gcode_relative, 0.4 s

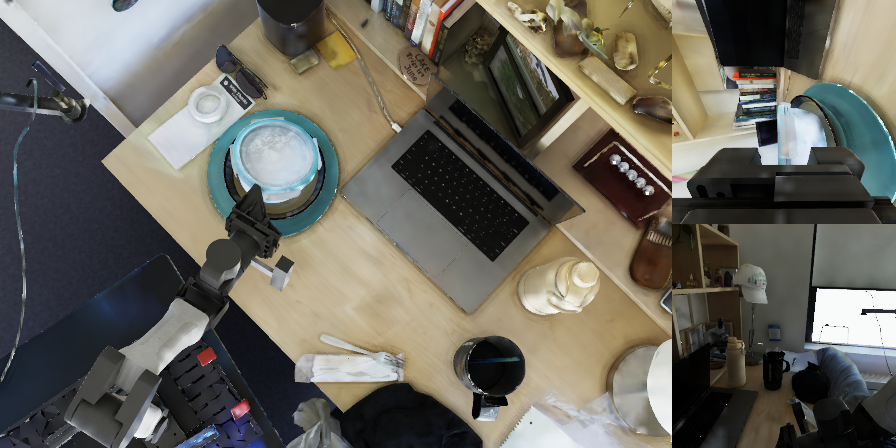R 412 216 135, 88 35 -33, -31 -12 -94, 16. Camera 366 -99 1454, 10 13 -99, 80 -60 0

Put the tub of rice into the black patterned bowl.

G91 G1 X-9.4 Y-3.6 Z-16.3 A1.9 B-5.8 C0.0 S0.0
